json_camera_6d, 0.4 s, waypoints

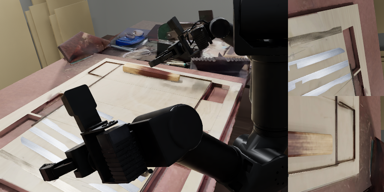R 43 -157 1320, -73 34 59, 44 -43 79, 76. L -179 144 660, -56 22 79, 72 -34 61, 103. Camera 589, 0 -88 -48
{"right": {"position": [0.043, -0.157, 1.320], "rotation": [-0.520, -0.838, -0.165, 0.435, -0.426, 0.793], "gripper": 0.076}, "left": {"position": [-0.179, 0.144, 0.660], "rotation": [-0.403, -0.915, -0.030, 0.721, -0.337, 0.606], "gripper": 0.103}}

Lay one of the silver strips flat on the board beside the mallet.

{"right": {"position": [0.086, -0.244, 1.333], "rotation": [-0.510, -0.843, -0.172, 0.437, -0.426, 0.792], "gripper": 0.076}, "left": {"position": [-0.179, 0.144, 0.660], "rotation": [-0.403, -0.915, -0.030, 0.721, -0.337, 0.606], "gripper": 0.103}}
